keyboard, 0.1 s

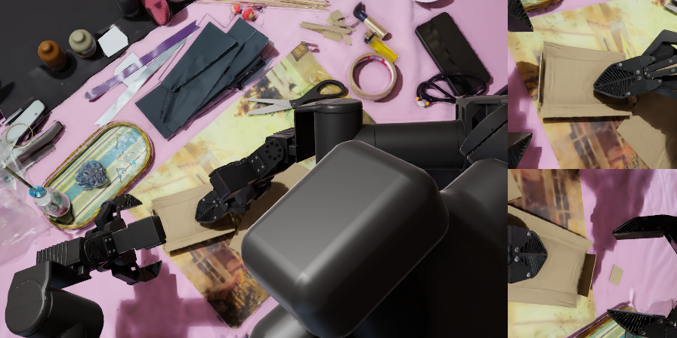R -98 1181 152, -61 69 -40, -55 0 84, 0. L -189 1167 114, 36 90 26, 33 13 -93, 108. Camera 1204, 0 98 20, 100 0 0

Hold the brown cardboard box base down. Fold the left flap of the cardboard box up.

L> d10 f5 w4 e1 x1
